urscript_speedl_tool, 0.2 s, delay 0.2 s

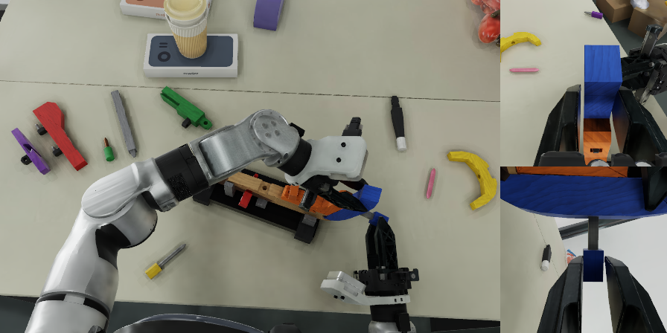R 185 591 175, -5 -16 99, 23 -96 -14, 14. L 155 537 195, 82 47 -31, -36 1 -93, 20. Camera 683, 0 91 41, 100 0 0

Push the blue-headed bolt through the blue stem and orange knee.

speedl(in_tool([-0.001, 0.001, 0.001, 0.03, 0.01, -0.01]), a=5) # right
rq_move(255) # right
speedl(in_tool([-0.004, -0.003, -0.004, 0.00, 0.00, 0.00]), a=5) # left
rq_move(229) # left
